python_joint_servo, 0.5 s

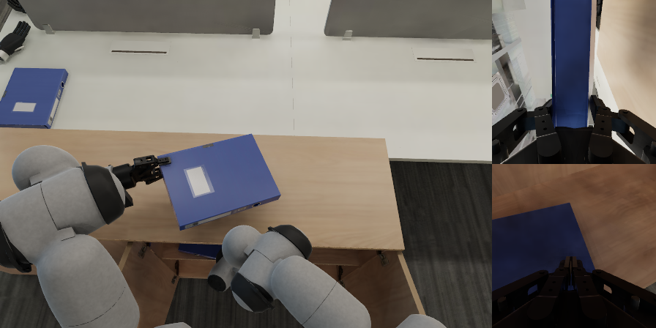R joints 49 90 -3 -81 -97 141 125, 427 56 70, 63 -28 -73, -43 -90 -3, 1. L joints 21 37 14 -119 -82 78 -158, 524 298 571, 35 -94 0, 0 0 -100, 40. Camera 51 40 1504, 46 2 -89, 3 -100 0
right.servo_j([0.855, 1.564, -0.046, -1.417, -1.700, 2.465, 2.173])
right.gripper.move(0.001)
left.servo_j([0.369, 0.644, 0.239, -2.082, -1.438, 1.357, -2.758])
left.gripper.move(0.040)

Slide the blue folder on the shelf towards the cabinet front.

right.servo_j([0.839, 1.602, -0.041, -1.363, -1.682, 2.474, 2.120])
right.gripper.move(0.000)
left.gripper.move(0.000)
